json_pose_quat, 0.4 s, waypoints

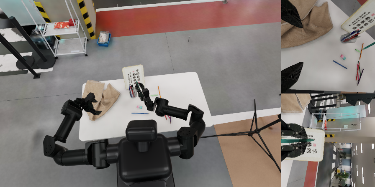R 595 -18 232, 94 29 -18, 30 -95 2, 10. L 445 312 169, 22 -53 -82, -93 -38 0, 95. Camera -156 10 1437, 48 -3 -88, -11 -99 -2
{"right": {"position": [0.595, -0.018, 0.232], "rotation": [0.090, -0.759, -0.121, -0.633], "gripper": 0.010}, "left": {"position": [0.445, 0.312, 0.169], "rotation": [0.167, 0.791, -0.532, 0.251], "gripper": 0.095}}

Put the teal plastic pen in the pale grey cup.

{"right": {"position": [0.616, 0.034, 0.222], "rotation": [0.140, -0.681, -0.138, -0.705], "gripper": 0.000}}
